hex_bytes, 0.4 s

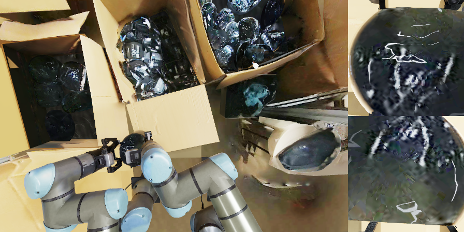R -111 619 -214, -24 96 -14, -14 11 98, 64. L -226 618 -236, 40 91 -6, 21 -16 -97, 61. Camera 1089, 1 99 -13, 100 -1 0

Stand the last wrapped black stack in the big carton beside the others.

8DC83E83A80080080045C73A7AB79E8008008004F9
